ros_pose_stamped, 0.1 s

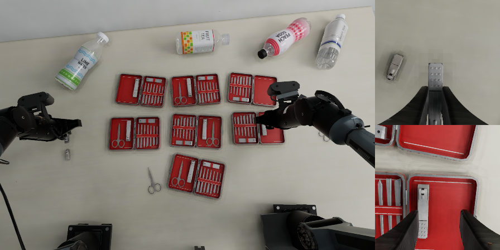R 306 -287 47, 16 -1 -99, -2 -100 1, 43. L 333 370 56, 14 2 -99, 14 -99 0, 13. Camera 156 -4 702, 24 -1 -97, -9 -100 -1
right_pose: {position: {x: 0.3061, y: -0.2871, z: 0.0470}, orientation: {x: 0.997, y: -0.012, z: 0.079, w: 0.005}}
right_gripper: {position: 0.0425}
left_pose: {position: {x: 0.3327, y: 0.3704, z: 0.0561}, orientation: {x: -0.995, y: -0.072, z: -0.068, w: 0.003}}
left_gripper: {position: 0.0127}

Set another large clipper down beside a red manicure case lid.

right_pose: {position: {x: 0.3109, y: -0.2921, z: 0.0567}, orientation: {x: 0.997, y: -0.004, z: 0.083, w: 0.000}}
right_gripper: {position: 0.0434}
left_pose: {position: {x: 0.3191, y: 0.3320, z: 0.0679}, orientation: {x: -0.997, y: -0.039, z: -0.073, w: 0.004}}
left_gripper: {position: 0.0000}
